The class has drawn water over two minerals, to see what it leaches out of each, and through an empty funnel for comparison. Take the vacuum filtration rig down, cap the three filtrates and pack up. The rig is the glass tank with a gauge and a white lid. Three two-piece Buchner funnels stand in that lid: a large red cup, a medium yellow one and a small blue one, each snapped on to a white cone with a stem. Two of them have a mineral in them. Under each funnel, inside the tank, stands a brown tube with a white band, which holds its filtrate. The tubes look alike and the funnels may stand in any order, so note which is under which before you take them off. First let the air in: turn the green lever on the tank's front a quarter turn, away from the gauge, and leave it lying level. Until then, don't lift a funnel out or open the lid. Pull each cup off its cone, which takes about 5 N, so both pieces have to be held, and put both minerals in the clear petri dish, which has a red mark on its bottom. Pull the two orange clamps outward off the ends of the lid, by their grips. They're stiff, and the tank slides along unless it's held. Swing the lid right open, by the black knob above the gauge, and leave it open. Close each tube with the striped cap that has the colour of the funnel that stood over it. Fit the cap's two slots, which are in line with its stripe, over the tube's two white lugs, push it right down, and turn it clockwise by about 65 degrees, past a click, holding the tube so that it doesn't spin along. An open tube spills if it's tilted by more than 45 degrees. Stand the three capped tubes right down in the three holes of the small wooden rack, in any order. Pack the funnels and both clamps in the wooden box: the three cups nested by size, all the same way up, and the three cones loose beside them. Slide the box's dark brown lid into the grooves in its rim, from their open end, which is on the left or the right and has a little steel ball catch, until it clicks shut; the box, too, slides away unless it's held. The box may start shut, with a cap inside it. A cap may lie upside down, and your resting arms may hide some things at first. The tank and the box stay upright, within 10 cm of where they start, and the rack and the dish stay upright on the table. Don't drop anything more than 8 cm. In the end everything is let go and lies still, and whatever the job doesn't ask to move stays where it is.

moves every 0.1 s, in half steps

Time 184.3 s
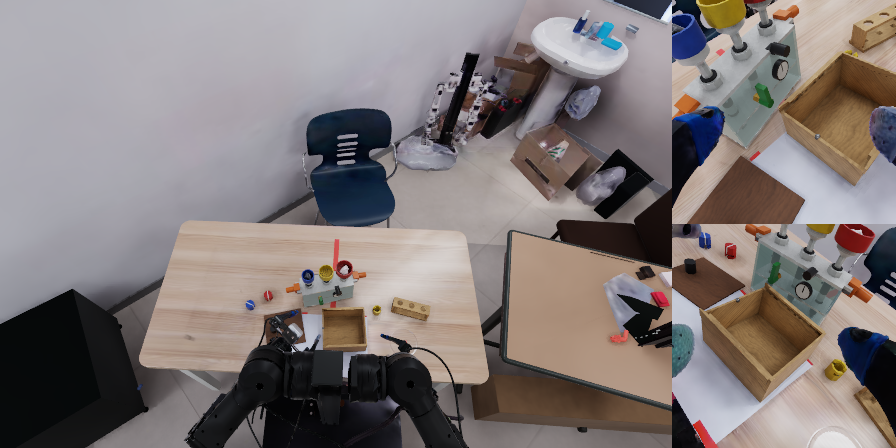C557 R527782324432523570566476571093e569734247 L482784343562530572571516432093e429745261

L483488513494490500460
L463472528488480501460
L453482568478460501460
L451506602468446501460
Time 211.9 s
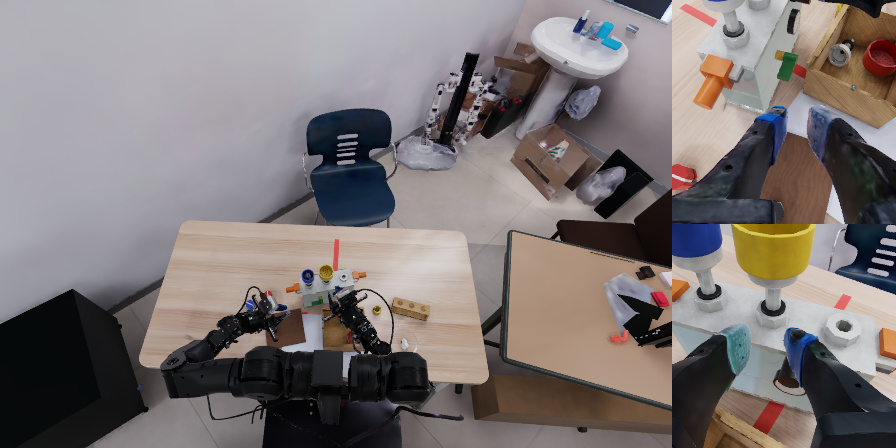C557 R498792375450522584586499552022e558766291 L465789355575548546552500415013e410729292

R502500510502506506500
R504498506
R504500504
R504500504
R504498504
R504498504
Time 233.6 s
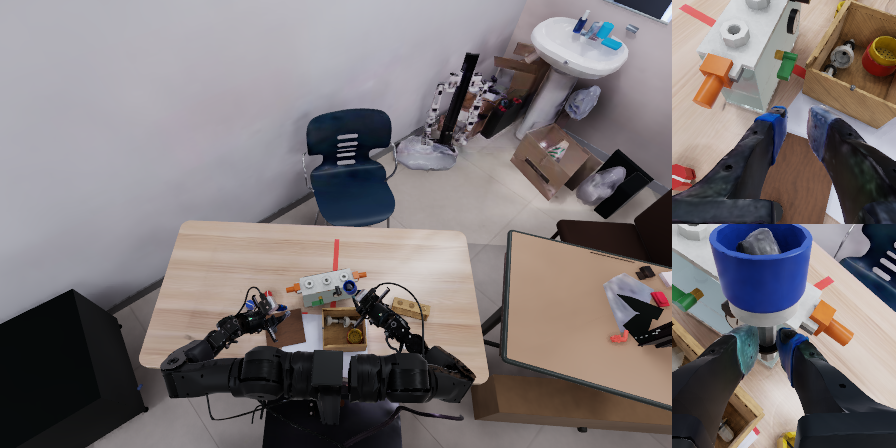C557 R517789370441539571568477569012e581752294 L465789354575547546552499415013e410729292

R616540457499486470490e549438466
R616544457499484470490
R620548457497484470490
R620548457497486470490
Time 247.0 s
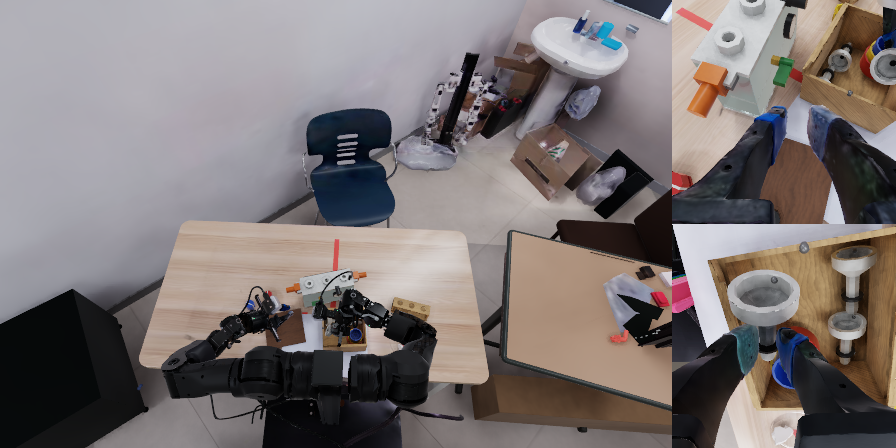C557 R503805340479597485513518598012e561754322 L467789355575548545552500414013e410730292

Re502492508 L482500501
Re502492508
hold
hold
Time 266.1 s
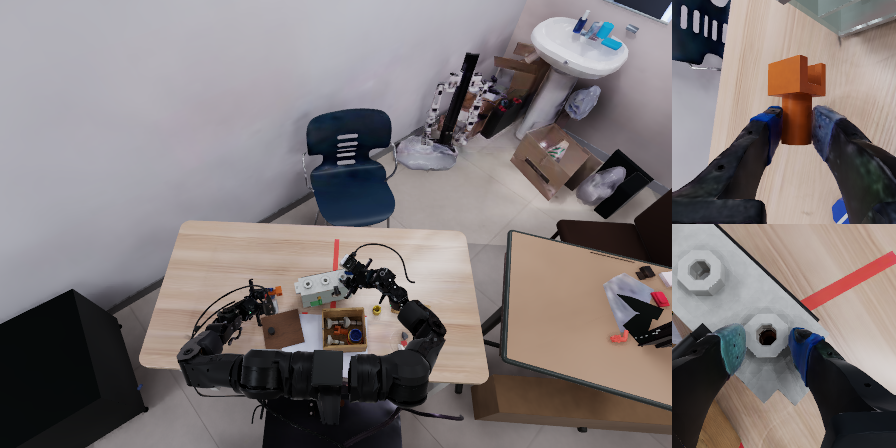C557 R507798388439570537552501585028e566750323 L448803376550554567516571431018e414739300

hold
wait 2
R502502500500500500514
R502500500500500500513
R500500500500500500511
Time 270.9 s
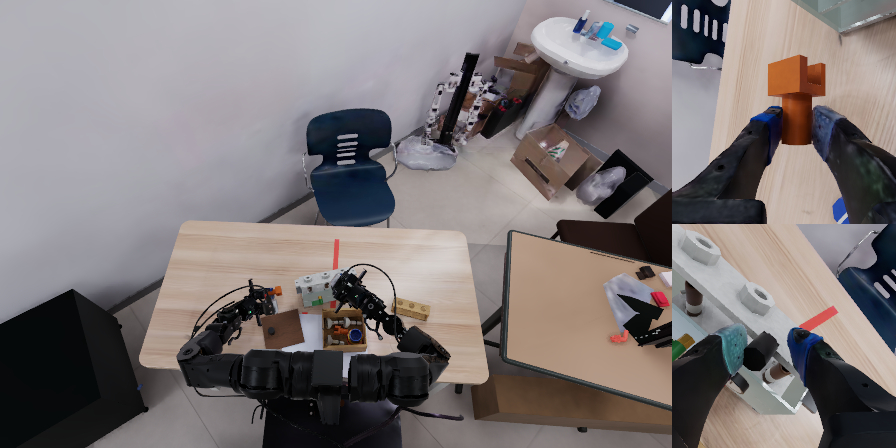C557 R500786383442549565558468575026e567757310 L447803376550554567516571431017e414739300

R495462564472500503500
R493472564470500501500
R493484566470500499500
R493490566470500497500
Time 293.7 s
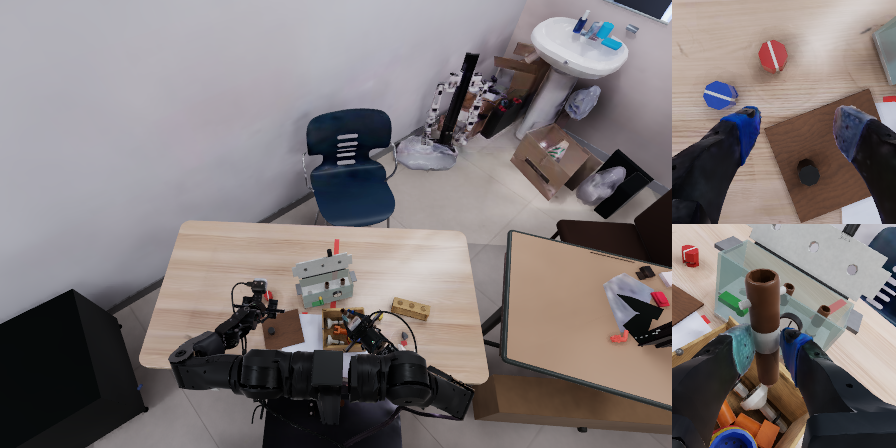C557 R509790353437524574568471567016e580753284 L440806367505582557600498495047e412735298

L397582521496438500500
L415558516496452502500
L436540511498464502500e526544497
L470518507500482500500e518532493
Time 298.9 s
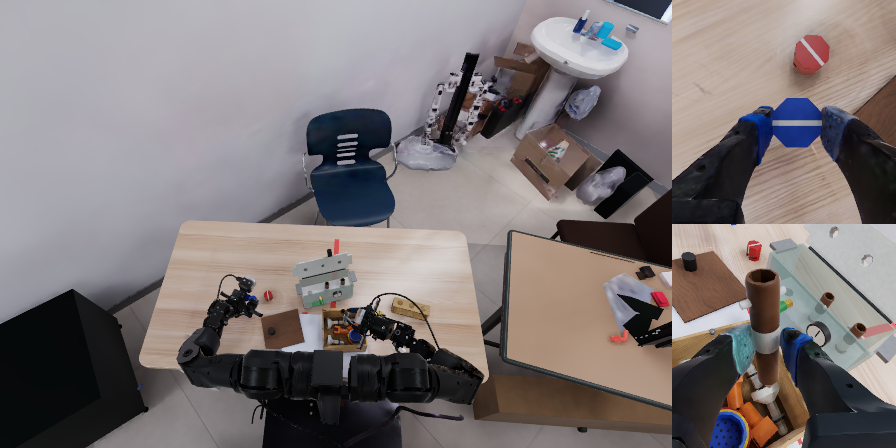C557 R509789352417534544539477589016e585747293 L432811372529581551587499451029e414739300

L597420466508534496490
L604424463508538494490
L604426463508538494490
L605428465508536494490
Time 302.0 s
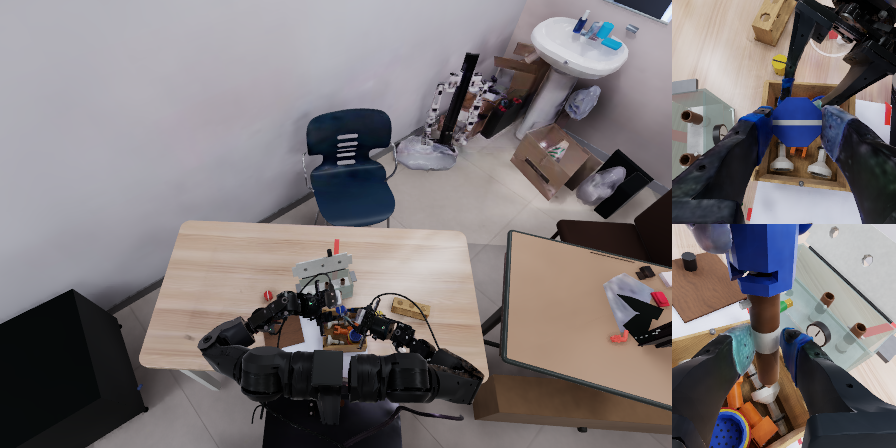C557 R509789352417534544539477589016e585747293 L508775350576563516514508401029e424748312

L506522500
L504524502e502500504
L506524502e502500506
L504520502
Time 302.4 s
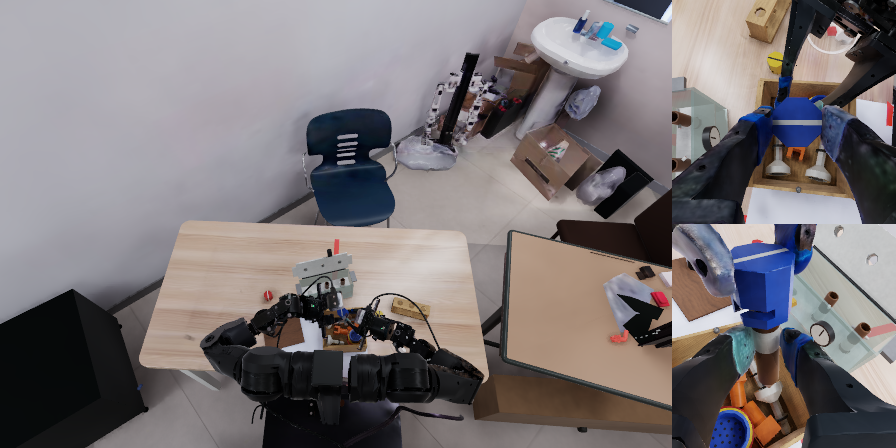C557 R509789351417535543538478590016e585747293 L509780349576563515514507401029e424748312

L502512504
R498496502 L500508502
R496494500 L498506502
R496496498 L498504502
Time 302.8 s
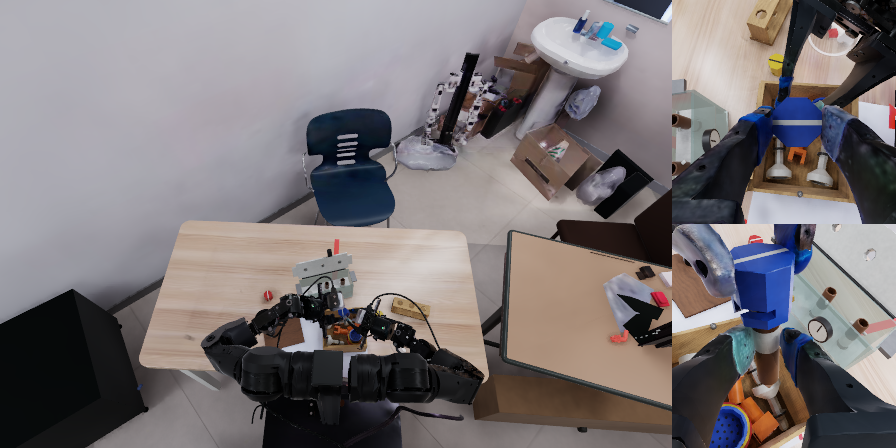C557 R510790352418536544538477590016e585747293 L510780350577562516514507401029e425749312

R496496498 L498504502
R498496498 L498504502
R498496500 L498504502
R498496500 L498504502
R498496500 L498504502
R496496500 L498504502
R496496500 L498502500
R496496500 L498502500
R496496500
R498496500
R498496498498496502490 L498502500502506502490
R498496498498492500490 L498502498504512502490
R498496500496482500490 L498502500506522504490
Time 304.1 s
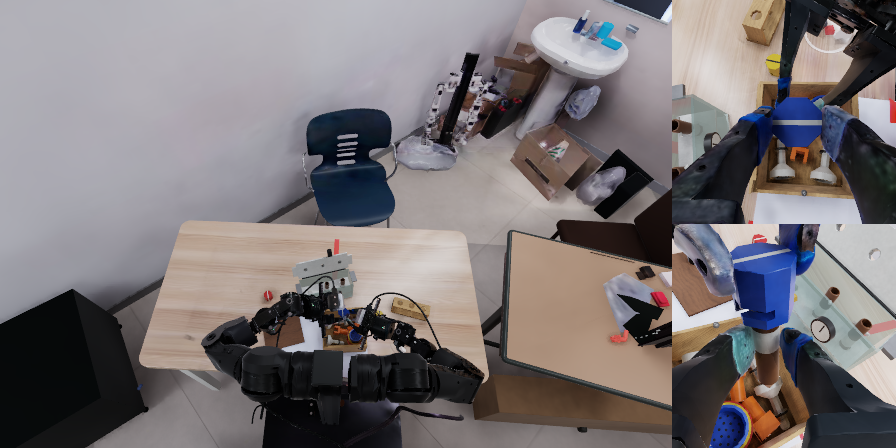C557 R509790351416537540534479591016e585747293 L510780349577563511507509401029e425748314

R498498500494476498490 L500500502508528504490
R500496504494476498490 L500502504510532504490
R498496504494476498490 L500500504512532503490e502472536
R498496504494482500490 L500500504508524504490e498468534
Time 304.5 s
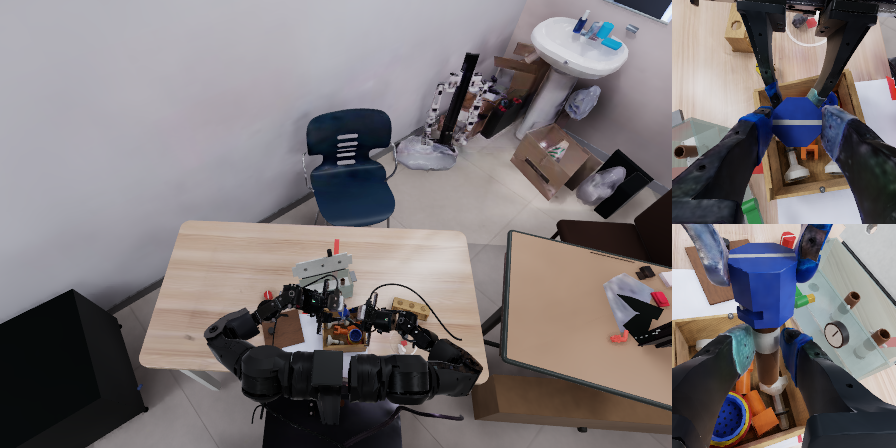C557 R510790351412541526520482596016e584746298 L510781349577564500488515402029e426746318

R496492504496486502490 L498498502506518504490
R498494502498492502490e503490520 L498498502504508500490
R498494502e505488514
R500494500
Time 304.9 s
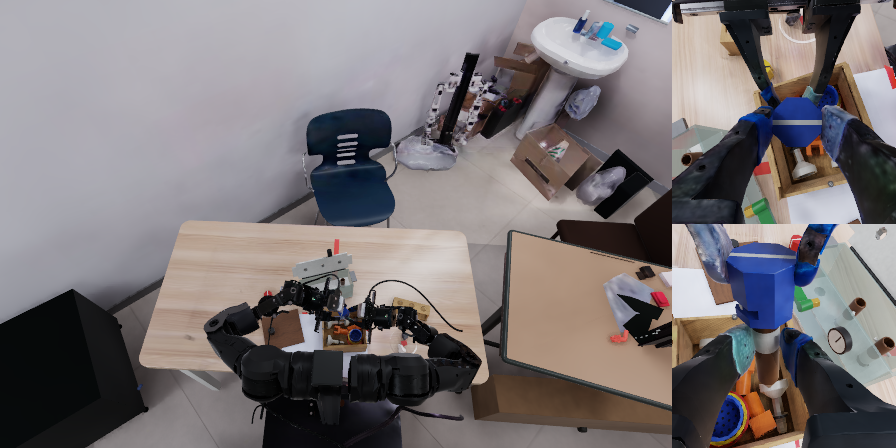C557 R509790351411541520514483598016e584745301 L510781350575565496479518404029e426743321

R500496500
R500496502
R500496502
hold
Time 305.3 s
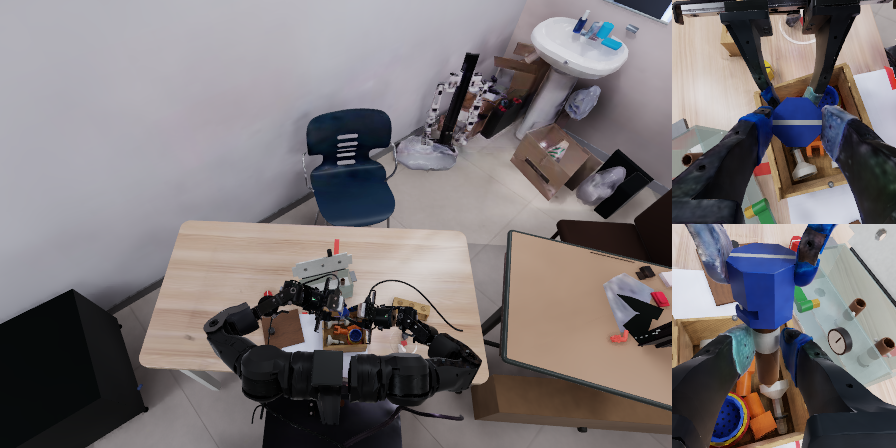C557 R509790351411541519514484598016e584745301 L510780350576565496479518404029e426743321

hold
L500502500500500500516
L500502500500500500516
L500500500498498500514
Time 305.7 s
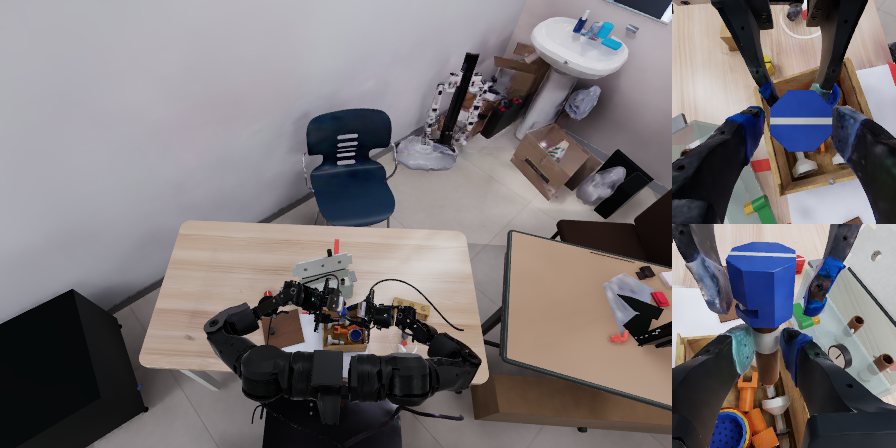C557 R507786351408535518513485598016e584745301 L509782350575566497480518404042e426743321

R514524503499504488490 L506490496e494480510
R512520503500504490490 L504490500494482494500e488480501
R508512500 L502490504492468494500
R506508500 L500494500488458495500
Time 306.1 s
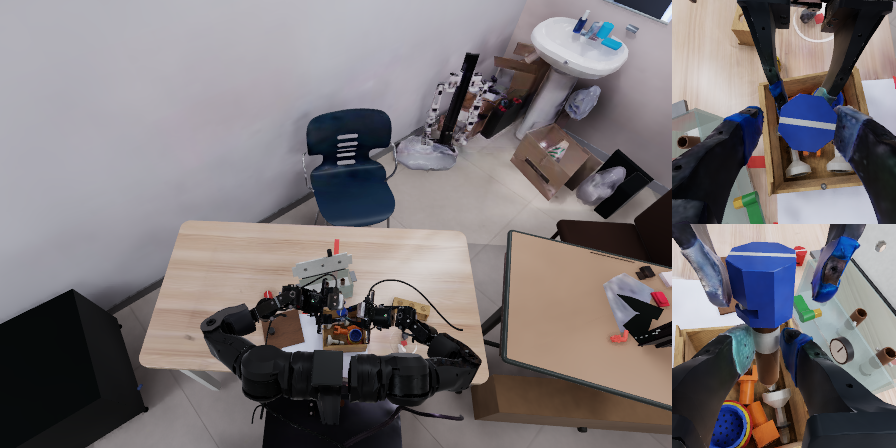C557 R508788350409538518513485598016e584745301 L509781351576565506496514401043e424741320

R504506500 L502500494484454493500
R502504502 L502498494482452491500
L502500492482450491500
L502500492482452493500e501526470
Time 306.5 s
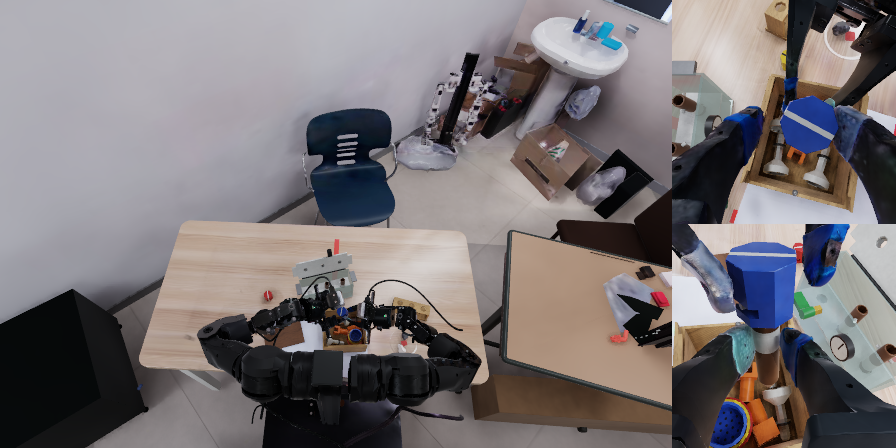C557 R508789351410539518513485598016e584745301 L509781352573563527532504405043e422744315

L504500490482454493500e507530472
L508496492488466491500
L510496490492480492500
L506496496496492496500
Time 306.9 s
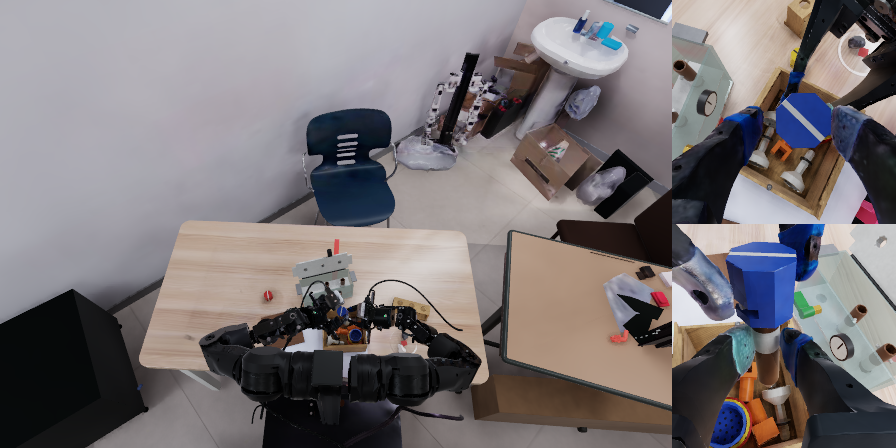C557 R508789351410539519513484598016e584745301 L509782351568563537552495414043e423747311

L506496496
L506496498500500498460
L506496496500500498460
L506496498500500498469
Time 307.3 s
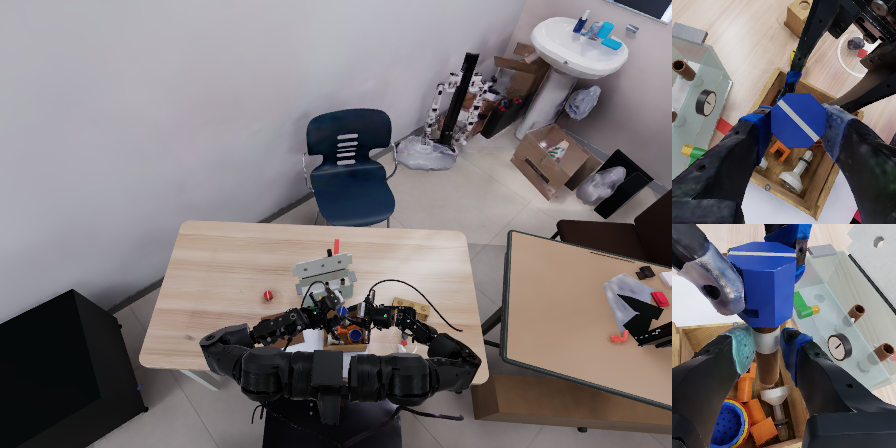C557 R508789351410539519514484598016e584745301 L509781351568563538552495415029e423748311

L504498498498500498472
L504498498500500498472
L504498498500500498472
hold
hold
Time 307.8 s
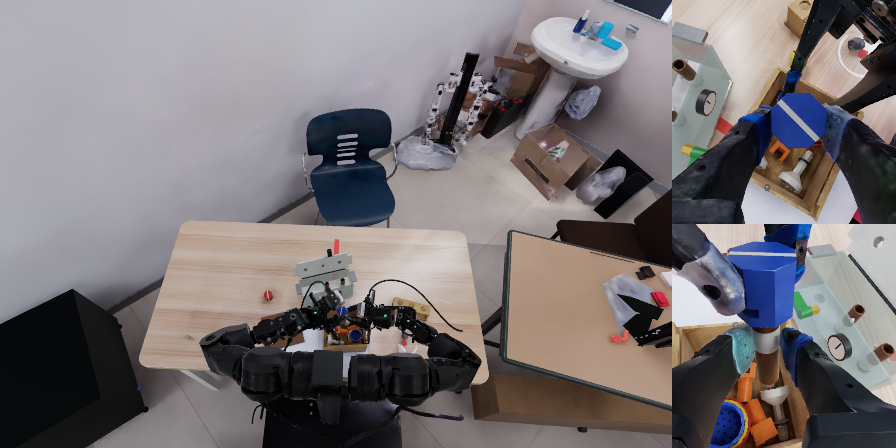C557 R508789351410539519514484598016e584745301 L509781351568563538552495415029e424748311

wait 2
L502498500502506500490
R502500500 L502498500504512502490
L500500500506522504490
R500498502 L498498500508528504490
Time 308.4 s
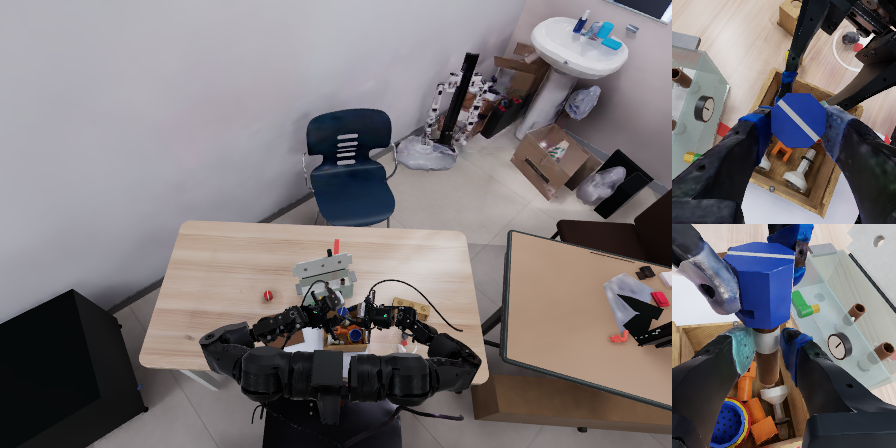C557 R508789351410539519514484598016e584745301 L510782350570563532543498410029e423747312

Re507486512 L498498502510530504490
R502500502500502500490e509484514 L498498502510532504490
L498498504510532504490
L498498504512530503490
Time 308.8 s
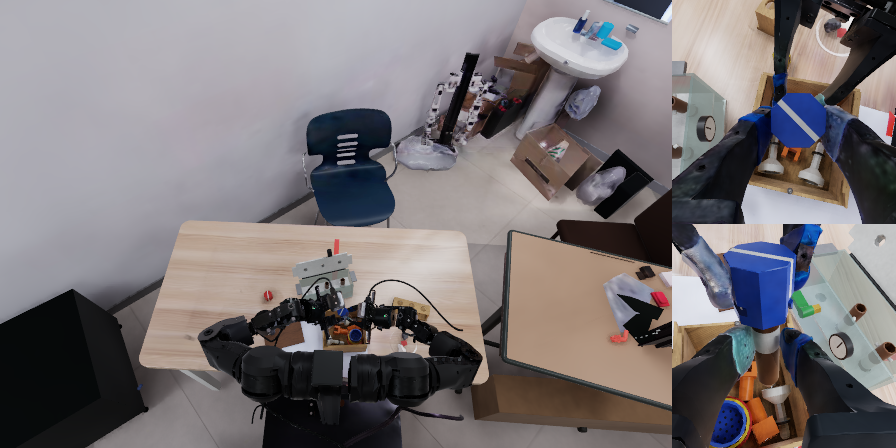C557 R508789351410539519514485598016e585744303 L510782350575564520522505403029e423744315

L498498504512530503490
L498498502510530504490
L500498504510530504490
R500500500502502500490 L500498502510530504490
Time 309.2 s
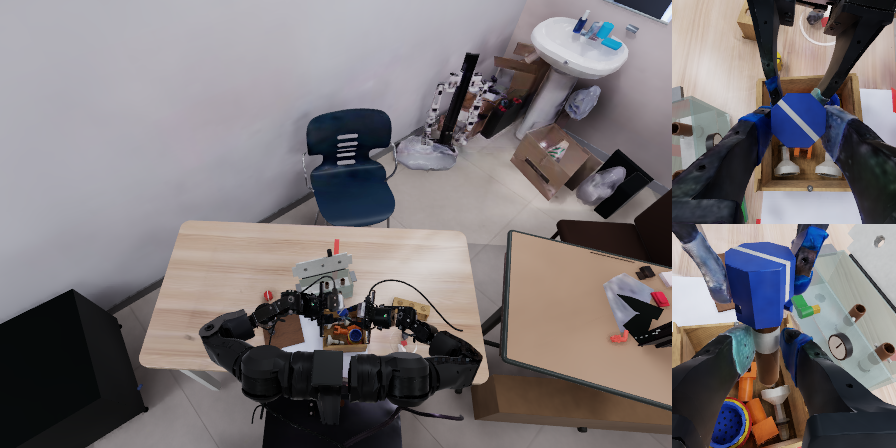C557 R508789351410539520514484598016e585743303 L509782350576565508501512401029e424743318

Re504488508 L500498502506524502490
Re504490508 L500498502504516502490
L500500498502510500490
L500500496500506500490
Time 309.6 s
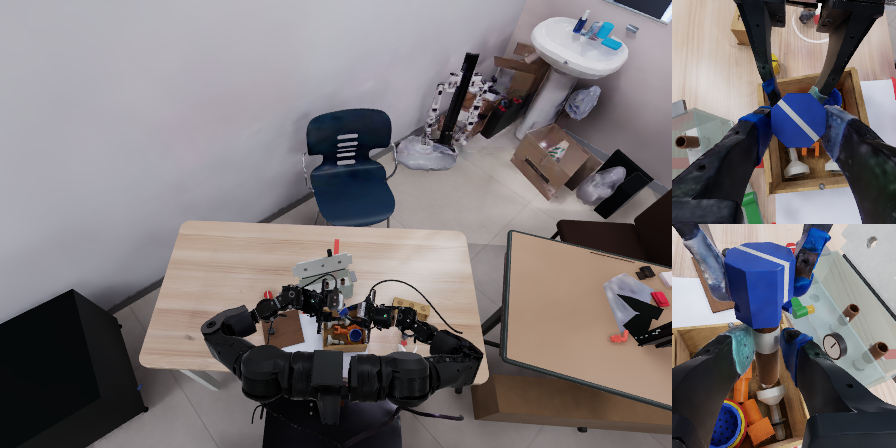C557 R508788352410539522516483597016e585742304 L509781351576565504493514401029e424742320

R500502496
hold
hold
L500500498500502500518
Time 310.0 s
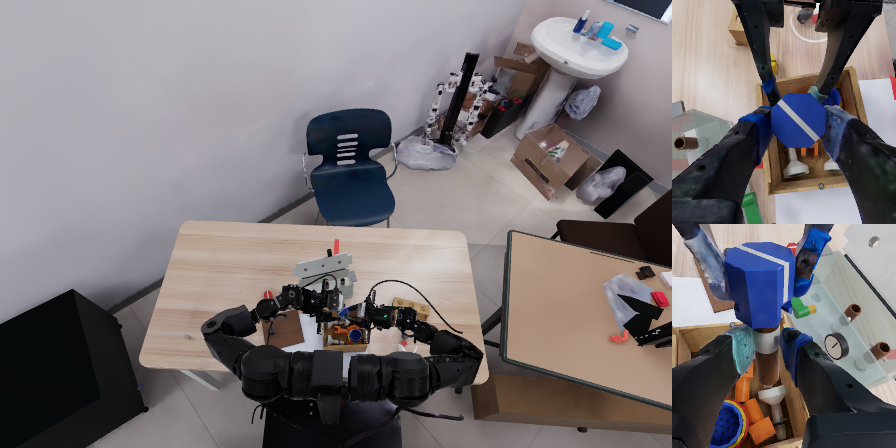C557 R508788351410539521516483597016e586742304 L509781350576565503491514401029e424742320

R500500500 L500500500500502500518
R500498502 L496486500500500500515
R500496504 L488474501
R506498506500504502490 L460470502500490498500
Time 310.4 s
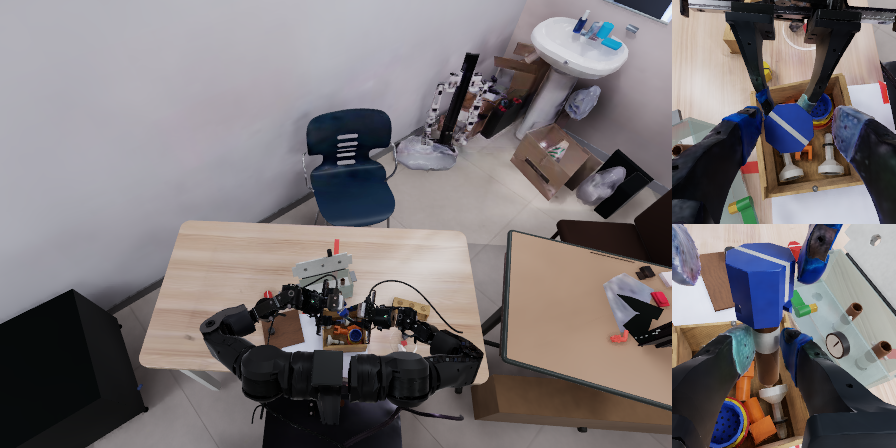C557 R509789351410539521515483597016e586742303 L509778348577564500489513401045e423740318

R512498505500508502490 L434476507500484496500
R555502516502528508490 L397506517498466492500e437444427
R591506524505548514490 L375534518493454488500e440440413
R623514527503560514490 L357560514487446489490
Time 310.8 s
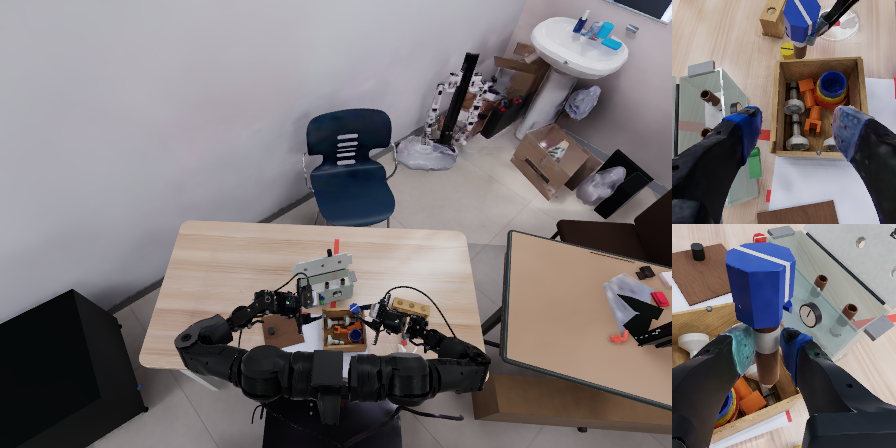C557 R521789355415533541538484591016e589739298 L491777352582555518513513402043e413731307

R629514528503564514490 L358566512485442485490
R635516530503566514490 L364568510485442485494
R633516528503566516490 L372566506485444487500
R635516528503566516490 L414546502490464492500
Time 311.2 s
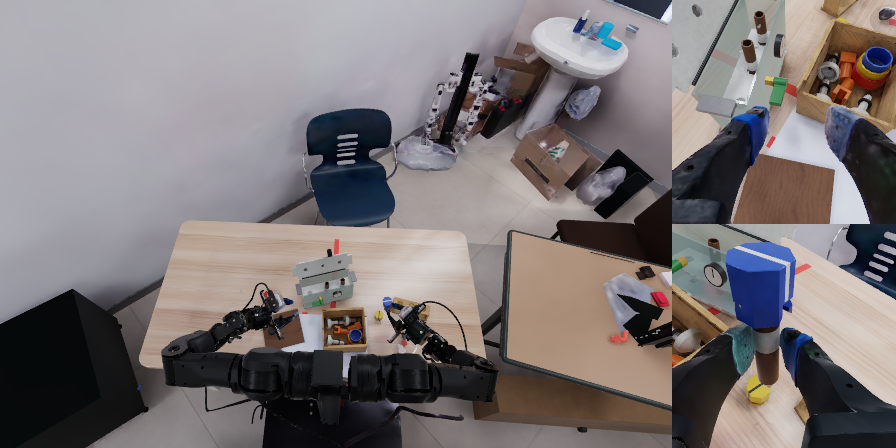C557 R547792361439523576576489564016e591736292 L469786355578546543548502412036e409725298

R633514528505566514490 L452530496494484500500
R635512530505566514490 L482512499498494502500
R631514528505564516490e485530477 L488508499
R605518521505552512490e481538481 L490506498
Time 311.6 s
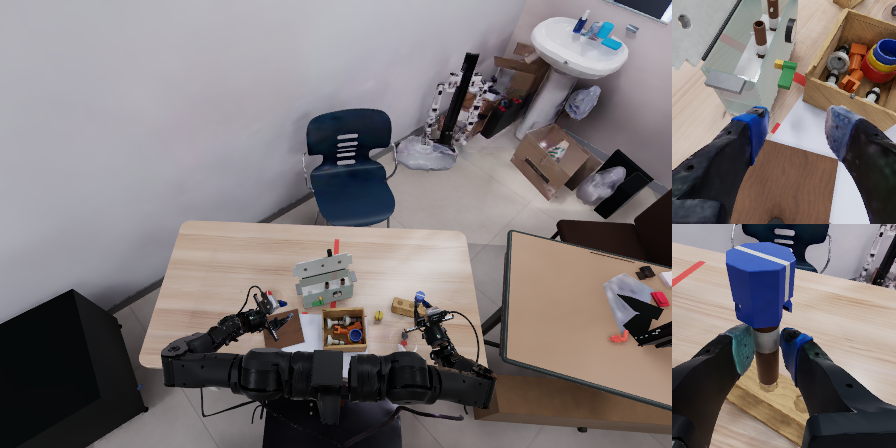C557 R571794366472517595596495529016e590739289 L466788355576546546551500414036e409725297

R581524514504540510490 L490506498
R538526506500520506490 L490506498
R514522501500506502490 L490506498
R500508504 L494504498
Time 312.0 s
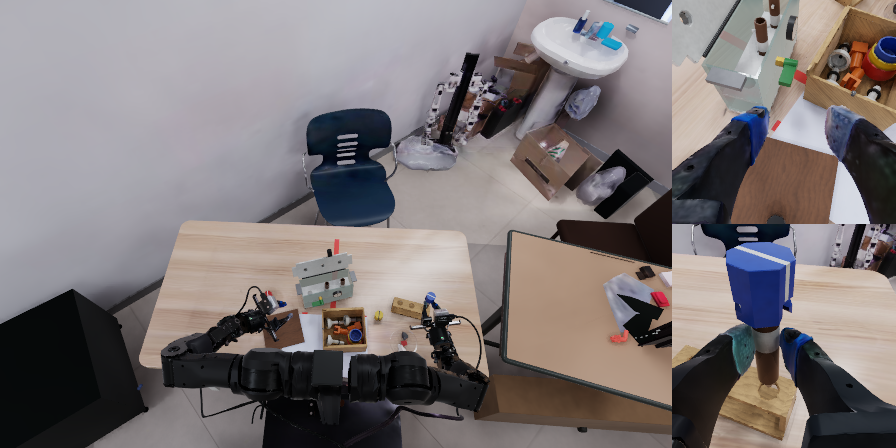C557 R581799368488516598599499512016e587744288 L465788355576546546552500415036e409725297

L496504498
hold
hold
hold
hold
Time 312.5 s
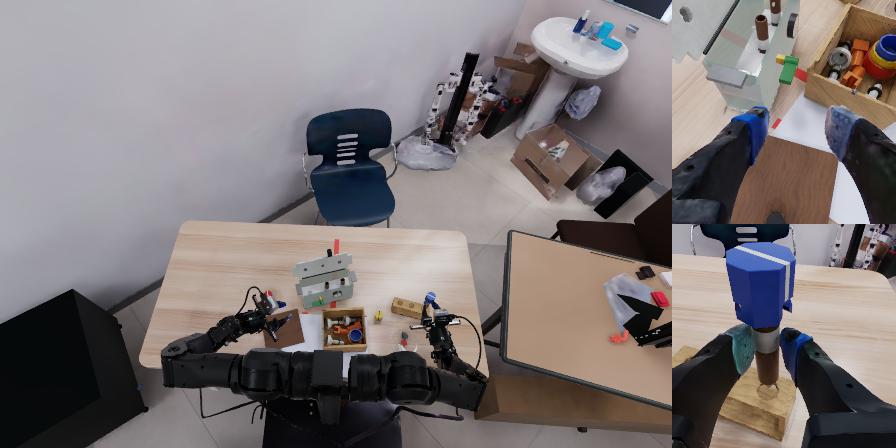C557 R581799368488515598599499512016e586745288 L465789355575547546552500415036e409724297

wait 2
R500502500
R500506500498500500490
R500508500
R498510500496500502490
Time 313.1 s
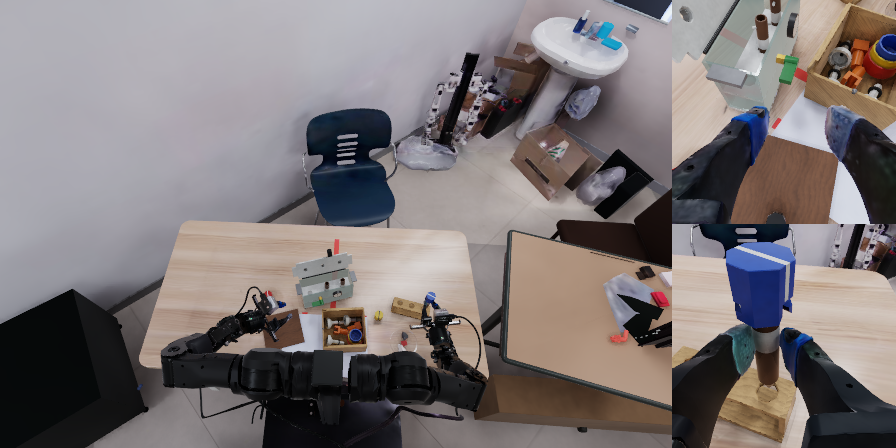C557 R581799368488515598599500512016e586745289 L465789355575547546552500415036e409724297

R498512500
R500512500
R500522498
R500534498
